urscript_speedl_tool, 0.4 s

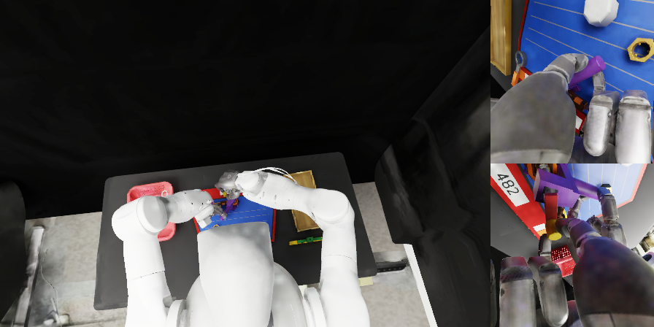R -98 1169 408, -15 98 -9, 60 2 -80, 15, tips -46 -83 193, -43 -106 194, -26 -77 96, -8 -80 90, 10 -87 79. L -108 1237 325, 60 71 -37, -61 71 36, 15, tips -44 84 190, -44 108 192, -25 79 99, -6 81 93, 14 87 83. Camera 1295, -1 90 43, 100 1 0

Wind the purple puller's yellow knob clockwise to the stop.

speedl(in_tool([0.074, -0.008, -0.013, 0.00, 0.00, 0.00]), a=5) # right
rq_move(255) # right
set_thumb([0.000, 0.000, 0.000]) # right
set_index([0.000, 0.000, 0.000]) # right
set_middle([0.000, 0.000, 0.000]) # right
set_ring([0.000, 0.000, 0.000]) # right
set_little([0.000, 0.000, 0.000]) # right
speedl(in_tool([-0.002, -0.003, -0.001, -0.01, -0.01, 0.01]), a=5) # left
rq_move(255) # left
set_thumb([0.000, 0.000, 0.000]) # left
set_index([0.000, 0.000, 0.000]) # left
set_middle([0.000, 0.000, 0.000]) # left
set_ring([0.000, 0.000, 0.000]) # left
set_little([0.000, 0.000, 0.000]) # left
